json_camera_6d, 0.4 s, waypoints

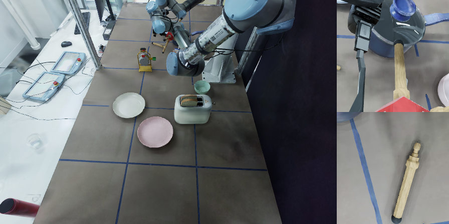R -115 -699 1570, -20 47 86, -27 82 -50, 40. L 17 -605 1387, 40 19 90, 92 -4 -40, 65. Camera 1008, 1 -57 -82
{"right": {"position": [-0.115, -0.699, 1.570], "rotation": [0.943, 0.329, 0.038, -0.266, 0.822, -0.504], "gripper": 0.040}, "left": {"position": [0.017, -0.605, 1.387], "rotation": [0.039, -0.980, 0.195, 0.915, -0.043, -0.401], "gripper": 0.065}}

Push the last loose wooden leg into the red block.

{"right": {"position": [-0.119, -0.700, 1.582], "rotation": [0.855, 0.503, -0.125, -0.492, 0.711, -0.502], "gripper": 0.040}, "left": {"position": [0.017, -0.605, 1.387], "rotation": [0.040, -0.980, 0.196, 0.915, -0.043, -0.401], "gripper": 0.024}}
